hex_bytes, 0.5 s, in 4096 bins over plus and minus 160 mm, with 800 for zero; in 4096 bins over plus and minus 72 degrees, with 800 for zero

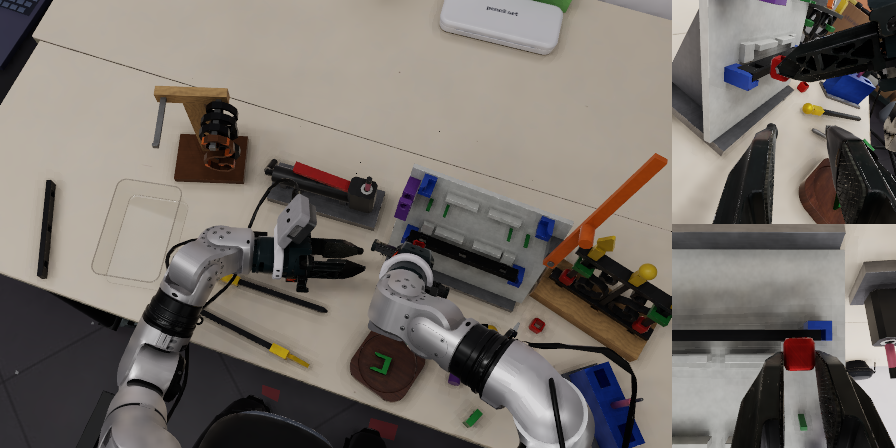R 108 806 267, 23 78 59, -93 0 36, 18. L 26 809 257, 99 16 0, 8 -49 -87, 29. Camera 922, 0 93 36, 100 0 0

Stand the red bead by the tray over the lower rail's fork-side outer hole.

80C8007FC8067F6801F1F7FE7F6806800800800A51
